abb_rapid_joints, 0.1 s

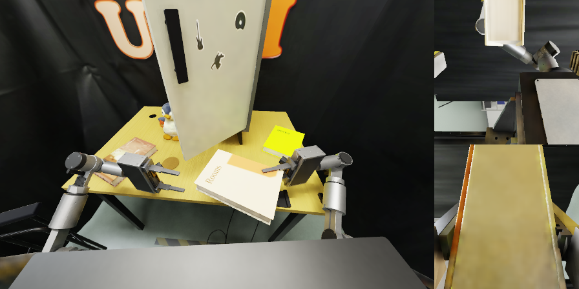R joints 127 -87 -63 -72 86 126 20, 416 -168 180, -17 99 -2, 0 -2 -100, 40. L joints -107 -79 99 -105 -105 92 -29, 402 119 179, -26 -97 -1, -1 -1 100, 92. Torso joints 487. Base. Head -2 42. Camera 142 -3 578, 74 -2 -67, -4 -100 -1
T_ROB_R: MoveAbsJ [127.4,-87.5,-62.9,-72.4,86.5,126.1,20.3], vmax, fine, tool0;
T_ROB_R: g_MoveTo 40.5;
T_ROB_L: MoveAbsJ [-106.5,-79.0,98.9,-105.3,-105.3,92.0,-29.1], vmax, fine, tool0;
T_ROB_L: g_MoveTo 92.0;
Set_torso [487.1];
Set_base [0.0,0.0,0.0];
Set_head [-1.9,41.9];

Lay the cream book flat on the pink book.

T_ROB_R: MoveAbsJ [126.0,-88.8,-63.3,-74.7,86.5,125.6,21.0], vmax, fine, tool0;
T_ROB_R: g_MoveTo 0.0;
T_ROB_L: MoveAbsJ [-106.3,-80.2,100.3,-106.0,-103.9,91.2,-29.6], vmax, fine, tool0;
